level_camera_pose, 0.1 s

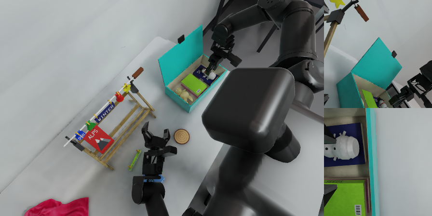R 298 880 679, -13 98 -16, -69 -20 -70, 63. L -21 795 305, 10 0 100, 76 64 -7, 107. Camera 989, 0 90 44, 100 0 0
R574720420487598484431480430063 L495699326510500600576564493107

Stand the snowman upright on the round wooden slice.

R579722423490597480430479431061
